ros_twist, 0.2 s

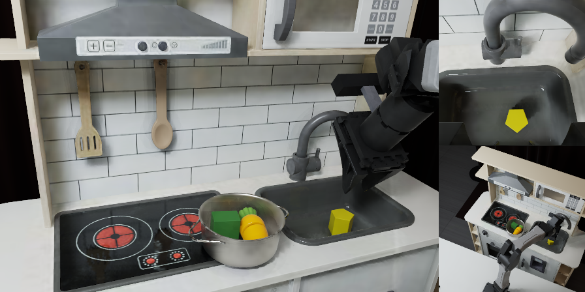R 400 -161 113, 60 -8 -80, -12 -99 1, 35. Camera -28 300 417, 83 -39 -39, -41 -91 5

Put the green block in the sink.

twist: {linear: {x: -0.026, y: 0.088, z: 0.046}, angular: {x: -0.01, y: -0.07, z: 0.70}}
gripper: {position: 0.041}
